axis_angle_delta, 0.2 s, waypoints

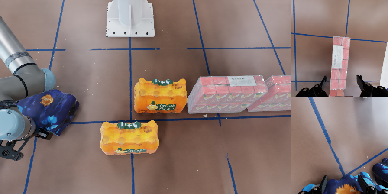R 630 -399 32, -22 -22 -95, -37 -88 29, 87. L 544 647 280, 10 -13 -99, 99 8 9, 88. Camera 852 -4 791, -42 7 -90, 6 100 5

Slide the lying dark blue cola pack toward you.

right position: -7.5 2.6 0.0; rotation: 0.01 0.02 -1.00 7.0; gripper: 8.7
left position: -1.9 -7.1 0.1; rotation: 0.61 0.79 0.07 0.5; gripper: 8.6
